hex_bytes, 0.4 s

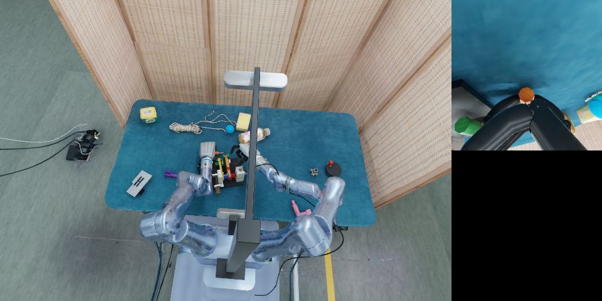R 59 1156 574, -90 40 -19, -20 1 98, 56, tips -36 93 121, -52 135 137, -52 87 95, -55 85 65, -70 83 53. L -35 1285 671, 59 78 20, -4 -22 97, 16, tips 19 102 111, 43 111 135, 38 76 82, 48 74 63, 62 70 51. Camera 1297, 2 88 47, 100 -2 0

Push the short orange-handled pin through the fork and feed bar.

80080080080080080059D8008008008008008008008008008008008008008008007BA80C79A8098027FBFFF800800800800800800800800800800800800800800800
